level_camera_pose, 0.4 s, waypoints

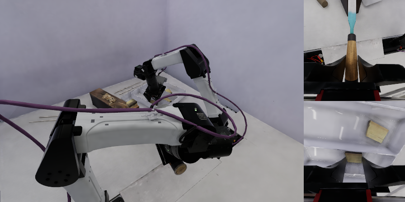R 11 604 809, 20 94 28, 85 -2 -53, 49. L 50 448 335, -23 68 70, 90 -12 41, 33. Camera 633, 0 60 80, 100 0 0
R503651452520594528585498447049 L513612334477568570590488541033

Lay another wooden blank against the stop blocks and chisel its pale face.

R504631444517594529593494464036 L513612334477568570590488541022
